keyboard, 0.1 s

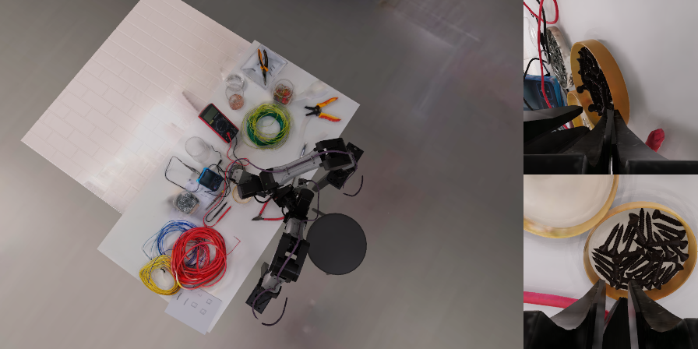R -7 1307 179, -29 95 12, 32 -2 95, 16. L 38 1328 174, -49 51 70, 40 85 -34, 0. Camera 1351, 0 98 18, 100 0 0

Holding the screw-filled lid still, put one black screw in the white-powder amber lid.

R> d1 f4 w1 x1
